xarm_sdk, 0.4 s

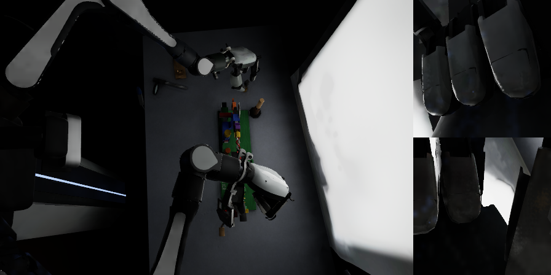R 479 -141 223, -4 -28 -96, -99 10 1, 40, tips 32 105 70, 35 39 76, 22 72 5, 35 72 -11, 50 70 -24. L 562 313 59, 54 -67 -50, 78 63 0, 40, tips 36 -104 73, 37 -38 75, 19 -71 12, 34 -70 -2, 41 -78 -26. Camera 358 -130 866, 3 29 -96, 99 -11 0
right.set_servo_cartesian([479.5, -140.5, 222.6, 179.4, -16.3, -95.8])
right.set_gripper_position(353)
right.move_thumb(32.5, 104.6, 70.2)
right.move_index(35.0, 39.5, 76.1)
right.move_middle(21.9, 72.2, 4.6)
right.move_ring(35.0, 72.3, -10.7)
right.move_little(50.5, 69.7, -23.7)
left.set_servo_cartesian([562.2, 312.7, 58.6, -179.8, 60.0, 129.2])
left.set_gripper_position(362)
left.move_thumb(35.6, -104.0, 73.4)
left.move_index(36.9, -38.3, 74.8)
left.move_middle(19.4, -70.6, 11.9)
left.move_ring(34.3, -70.1, -2.3)
left.move_little(41.1, -78.0, -26.3)

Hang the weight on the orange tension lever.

right.set_servo_cartesian([479.6, -142.4, 221.6, 179.2, -16.0, -95.9])
right.set_gripper_position(405)
right.move_thumb(32.5, 104.0, 70.1)
right.move_index(35.0, 40.1, 75.9)
left.set_servo_cartesian([562.4, 312.8, 58.6, -179.9, 60.0, 129.1])
left.set_gripper_position(0)
left.move_thumb(36.7, -96.5, 71.6)
left.move_index(36.9, -45.0, 72.7)
